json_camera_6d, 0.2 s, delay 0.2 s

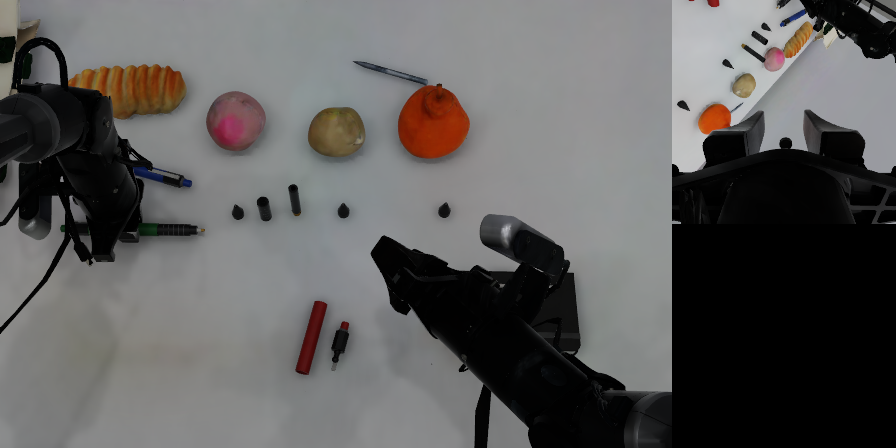R 60 31 699, -53 -50 68, -64 -30 -71, 39. L -245 4 922, 2 46 89, -1 89 -46, 14. Camera 841, -3 -44 -90
{"right": {"position": [0.060, 0.031, 0.699], "rotation": [-0.560, 0.813, 0.159, -0.635, -0.298, -0.712], "gripper": 0.039}, "left": {"position": [-0.245, 0.004, 0.922], "rotation": [1.000, -0.001, -0.024, -0.010, 0.889, -0.457], "gripper": 0.014}}

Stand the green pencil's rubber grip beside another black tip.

{"right": {"position": [0.060, 0.031, 0.699], "rotation": [-0.561, 0.812, 0.160, -0.636, -0.299, -0.711], "gripper": 0.040}, "left": {"position": [-0.195, -0.017, 0.871], "rotation": [0.971, 0.063, -0.229, -0.152, 0.906, -0.394], "gripper": 0.000}}
